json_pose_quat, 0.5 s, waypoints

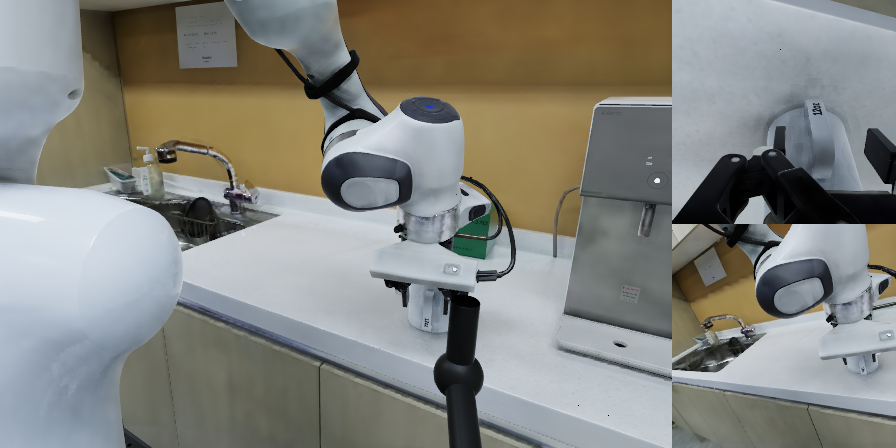R 516 -109 66, 37 10 -92, -24 97 2, 58. Camera -111 -353 410, 79 53 -30, 56 -83 0
{"arm": {"position": [0.516, -0.109, 0.066], "rotation": [0.191, -0.116, 0.974, 0.031], "gripper": 0.058}}

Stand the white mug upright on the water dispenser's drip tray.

{"arm": {"position": [0.527, -0.110, 0.051], "rotation": [0.185, -0.122, 0.975, 0.025], "gripper": 0.052}}
